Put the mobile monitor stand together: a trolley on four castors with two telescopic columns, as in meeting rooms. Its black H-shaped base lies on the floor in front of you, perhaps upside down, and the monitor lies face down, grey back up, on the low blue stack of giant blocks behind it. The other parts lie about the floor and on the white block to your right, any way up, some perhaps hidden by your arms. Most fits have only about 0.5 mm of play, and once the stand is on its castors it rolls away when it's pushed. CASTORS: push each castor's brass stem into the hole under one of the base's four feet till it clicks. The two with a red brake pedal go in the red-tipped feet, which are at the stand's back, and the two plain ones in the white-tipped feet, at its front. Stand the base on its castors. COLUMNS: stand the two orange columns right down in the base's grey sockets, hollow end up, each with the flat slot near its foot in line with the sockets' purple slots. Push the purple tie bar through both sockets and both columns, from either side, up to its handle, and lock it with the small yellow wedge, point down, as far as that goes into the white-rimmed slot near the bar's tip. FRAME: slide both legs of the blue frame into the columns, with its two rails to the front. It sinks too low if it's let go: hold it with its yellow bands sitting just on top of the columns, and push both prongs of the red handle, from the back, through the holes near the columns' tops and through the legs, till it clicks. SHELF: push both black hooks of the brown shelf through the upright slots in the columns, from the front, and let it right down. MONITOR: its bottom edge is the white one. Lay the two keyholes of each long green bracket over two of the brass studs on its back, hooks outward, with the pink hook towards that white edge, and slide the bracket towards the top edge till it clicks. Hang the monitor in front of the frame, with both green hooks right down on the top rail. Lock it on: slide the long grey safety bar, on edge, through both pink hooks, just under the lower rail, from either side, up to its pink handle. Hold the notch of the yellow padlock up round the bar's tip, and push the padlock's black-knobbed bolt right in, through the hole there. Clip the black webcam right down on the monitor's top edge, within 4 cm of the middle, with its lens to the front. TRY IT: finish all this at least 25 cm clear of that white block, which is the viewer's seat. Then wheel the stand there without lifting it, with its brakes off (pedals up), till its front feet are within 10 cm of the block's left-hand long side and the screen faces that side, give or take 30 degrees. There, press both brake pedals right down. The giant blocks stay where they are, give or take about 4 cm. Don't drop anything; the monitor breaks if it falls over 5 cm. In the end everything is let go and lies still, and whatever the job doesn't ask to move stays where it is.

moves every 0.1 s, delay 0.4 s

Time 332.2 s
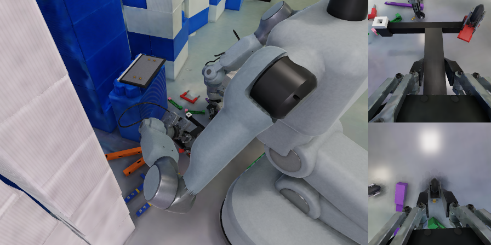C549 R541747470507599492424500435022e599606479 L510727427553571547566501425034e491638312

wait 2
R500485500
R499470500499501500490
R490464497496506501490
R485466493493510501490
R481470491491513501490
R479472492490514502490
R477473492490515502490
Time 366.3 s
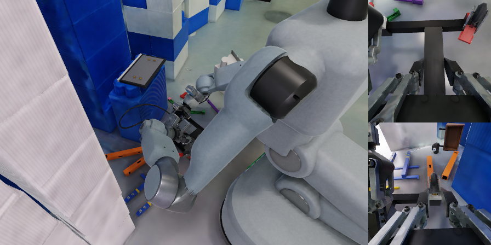C549 R476726430435551444435499576022e598637453 L509731426551573545566501425034e491639313

R502509501 L501510501
R503508502 L500508501499500501490
R503507502 L500508501
R502507502 L500507501499500501490
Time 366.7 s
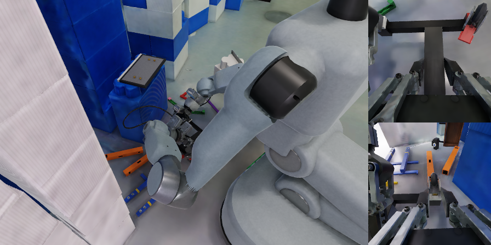C549 R477731431435551444435499576022e595638451 L510737427549575544566501425034e493641316

R502508502 L499507501
R502507502 L499506501
R502506503 L499506501499500501490
R503506502 L499505500
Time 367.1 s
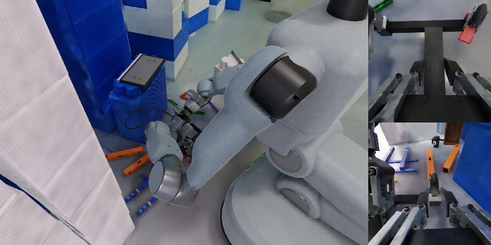C549 R478733431435551444435499576022e593638450 L511740427549576543565501424034e493642318

R502505502 L499504499
R502505502e496498501 L499504498
R503505502 L499504498
R503505502 L500504498
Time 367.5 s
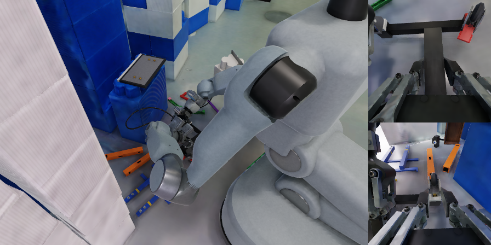C549 R478733431435551444434499576022e592638449 L511741427548577542565500424034e493642319

R503505502 L500504498
R503505502 L499504498
R503505502 L499504498
R504505502 L500504498
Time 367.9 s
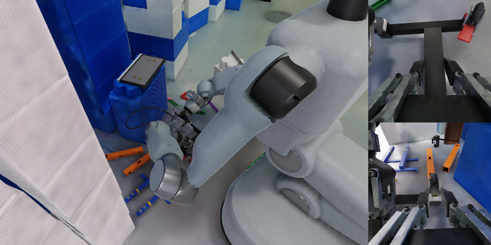C549 R477734431435551444435499576022e592637449 L511741428548577542565500424034e493642319

R506506502 L500504498
R507507502 L500504498
R508507501 L500504498
R508509501 L499504498
R507510501 L499504498
R507511501 L499504498
R507512501 L499504498
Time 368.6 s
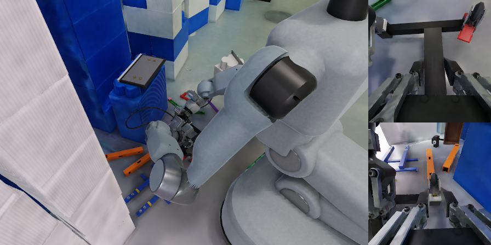C549 R478734431434550444435499576022e592638449 L511741428548577542565501424034e493642319

R507513501 L499504498
R507514501 L499504497
R508514500 L500504497
R508514500 L500504497
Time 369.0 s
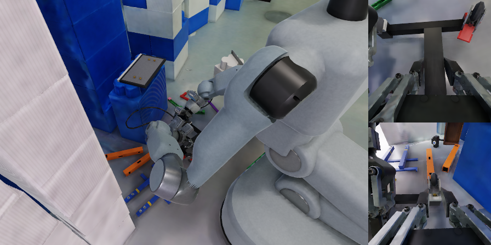C549 R478734432434550444435498576022e591638449 L511741428548577542565501424035e493642319

R509513500 L500504496
R509513500 L501504496
R509512499e497500498 L501504496
R509512499 L501504496
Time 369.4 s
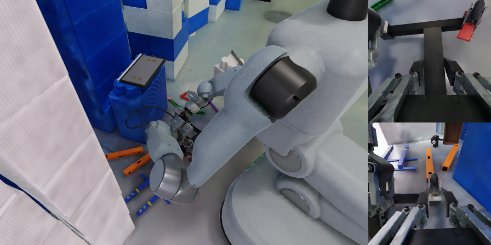C549 R477735432433549444435498576022e590638448 L511741428548577543565501424035e493642319

R510512499501499497490 L501504496
R510512499 L501504496
R510512499 L501504496
R510512499 L501504496
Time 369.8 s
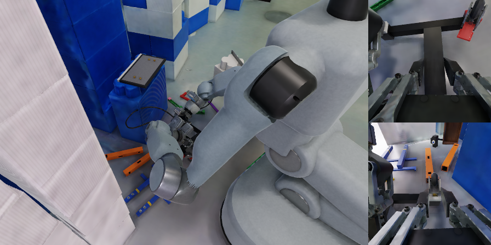C549 R477735432433549444435498576022e589637448 L510741428548577543566501424035e493642319

R510511499 L501504496
R508507499 L501503496
R507503499 L501503496
R506500500 L501503496
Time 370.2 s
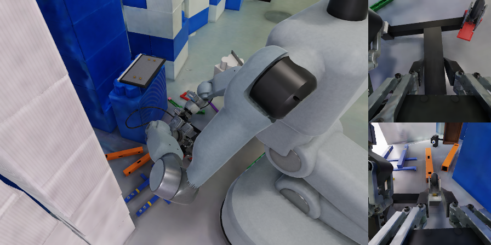C549 R477735432433549444435498576022e589637448 L510741428548577543566501424035e493642319

R503497500 L499502497
R503499500 L499502497
R503501500500499500514 L498502497
R503502501500500500513 L498502498
R502503501500500499511 L497502498
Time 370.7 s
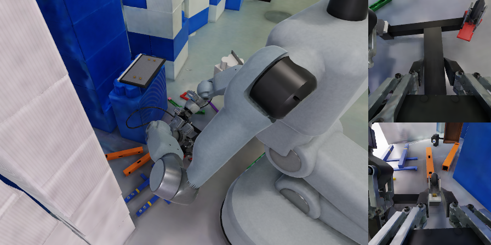C549 R478734432434551444435499576022e591637449 L511741428548577542565501424035e493642319

R503504500 L497502498
R504504501 L497502498
R503503500 L497502498
R503504500 L497502498
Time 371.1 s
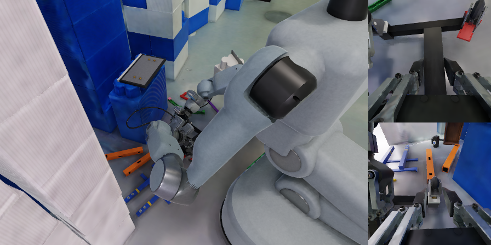C549 R477733432434550444435499576033e592637450 L512741428548577542565501424035e494642319

R502503499503500496500 L497502498
R500502497506500492500 L497502498
R499498496505499494500 L498502498
R498497494505498495500 L498502498
R500502496507499492500 L498502498
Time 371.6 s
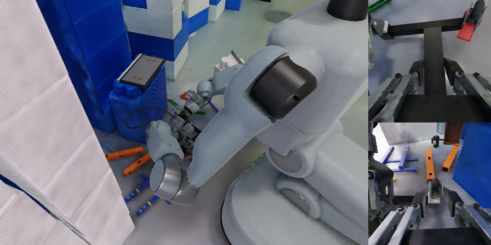C549 R477734432435553445435500576033e592636451 L512741428548577542565501424035e494642319

R500501497505499494500 L498502498
R501499497502499498467 L498502498
R505504501501500499467 L498502499
R505505501501500499478 L498502499
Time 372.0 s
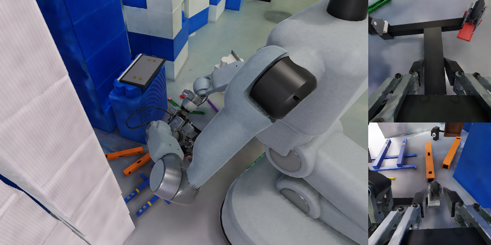C549 R476733431441564450435500576033e594635454 L512741428548577542565501424035e494642319

R505506502501500499478 L498502498
R505506502500500499478 L498502498
R505506502 L498502499
R505506502 L498502499
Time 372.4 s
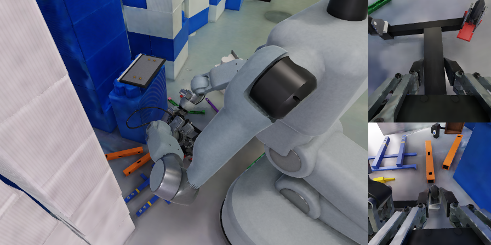C549 R475732430442564450435499576022e594634455 L512741428548577542565501424035e494642319

R505506502 L498502498
R505506502 L498502498
R505505502 L498502499
R504505501 L498502499
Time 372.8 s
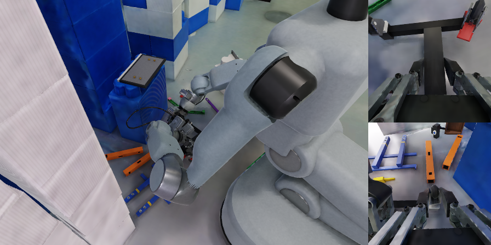C549 R475732430442564450434499575022e594634455 L512741428548577542565501424035e494642319

R504505501 L498502498
R504505501 L498502498
R504505501 L498502499
R504505501 L498502499
R504504501 L498502498
R504504501 L498502498
R504504502498500499490 L498502499
R504503503495500499490 L498502499
R504503503494500499490 L498502498
R504503503495500499490 L498502498
R503503502497500499490 L498502499
R504504502 L498502499
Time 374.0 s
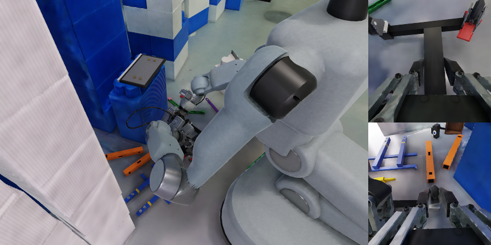C549 R475732430442562448435502576022e593634454 L512741428548577542565501424035e494642319

R504505501 L498502498
R505506501 L498502498
R505508501 L498502499
R505508500 L498502499
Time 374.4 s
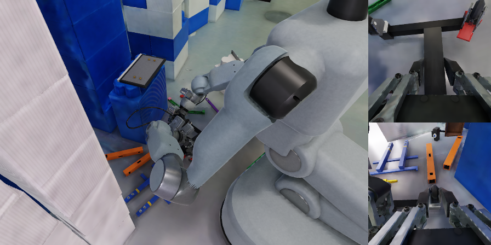C549 R475732430442560445435506576022e590635452 L512741428548577542565500424035e494642319

R506509500 L498502498
R506508500 L498502498
R506509500 L498502499
R500500500500500500490 L498502499
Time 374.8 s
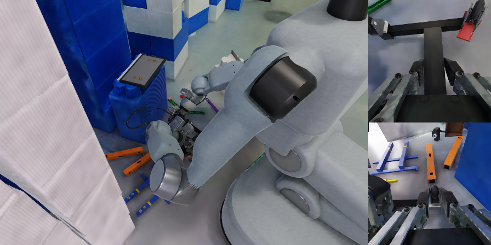C549 R475733430442559445435506576022e590635452 L512741428548577542565500424035e494642319

R500500500 L498502498
L498502498
L498502498
L498502498500499501517
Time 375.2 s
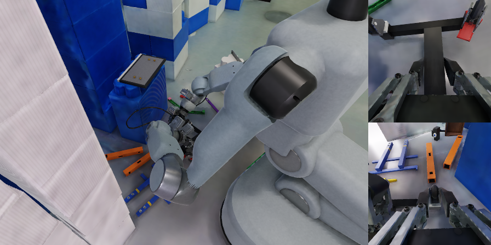C549 R475734430441559445435506576022e589635451 L511741428548577542565500424035e494642319

L498502498500499501517
L498501499500500500515
L500497505501500500506
L500496506
L501495506
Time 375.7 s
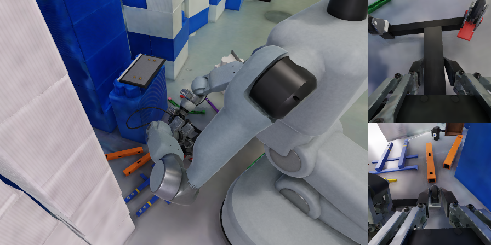C549 R476734431441559445435506576022e589635451 L511742426547578542566500425046e494642318

L502496506
L502496505
L501496505
L501496505
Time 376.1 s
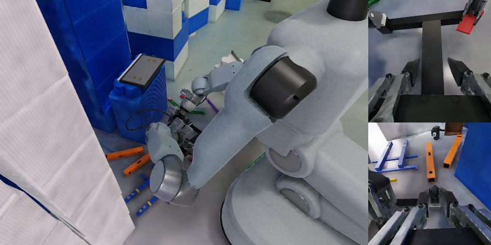C549 R476734431441559445435506576022e590635452 L511743426547578541566500425051e494642318

R501498499501500501490 L501496505
R501497498502500502490 L501496505
R502497498503500503490 L501496505
R502496498503500503490 L500497504
R502496497502500503490 L500498504
R502496497502500503490 L500498503
R502497498503500503490 L500499502
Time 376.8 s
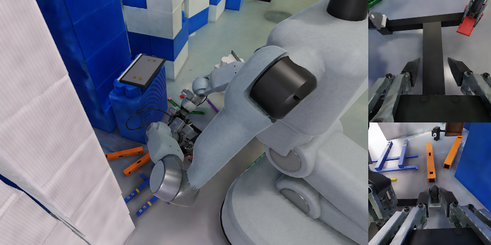C549 R476733430440559447435502576022e592635453 L511742426547578542566500425051e494642318

R502496498503500503490
R501498498 L494488495
L487477489
L483471485499501501460
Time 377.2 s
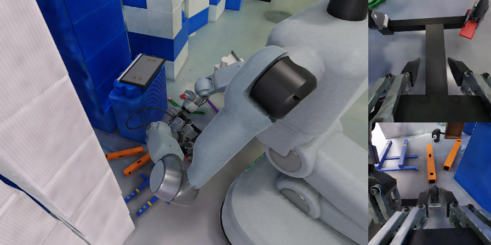C549 R477732429437559449435496576022e597636454 L511742427547578542566501425051e493641317

L488469485498501502460
L494476491499501502464
L496478487498502503483
L496475480496502505495
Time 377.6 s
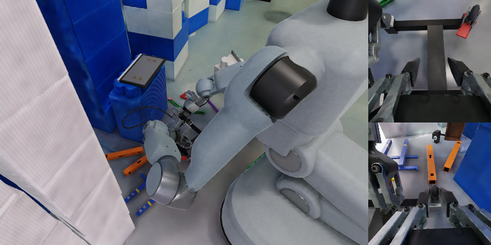C549 R477731429436559450435494576022e599636455 L506735423547578541566500425042e491639313

Re497496503 L494474480497502506500
Re497496504 L495481476496503507500
R500499502 L493488469493504509500
R500499504 L495491472494503507500
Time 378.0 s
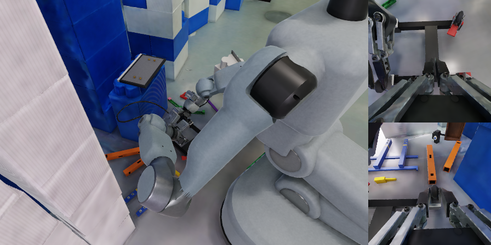C549 R477731429436559450435494576022e599636455 L503725416543582537565500424003e487633306

R500499504 L499502478496503505500
R500499504 L498512480496502505500
R500499504 L498514482496502504500
R499499503 L498510486497502503500
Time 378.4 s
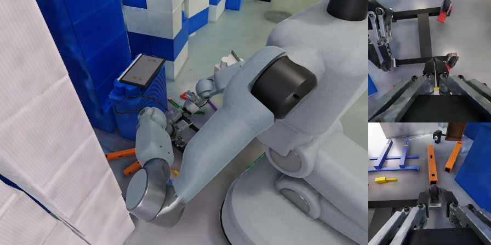C549 R477732428437559449435495576022e598635456 L499719407535589530562502422003e483627300

R499499503 L499510491498501502500
R499499503 L500511495
R499499503 L501510496
R499499503 L502509497
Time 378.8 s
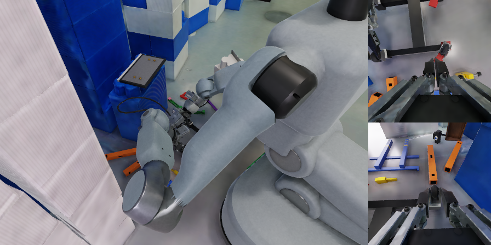C549 R477732428437559450435494576022e598635456 L498723400530592525560502420003e482625298

R499499502 L502509497
L502509497499500500500
L502508498
L502505499
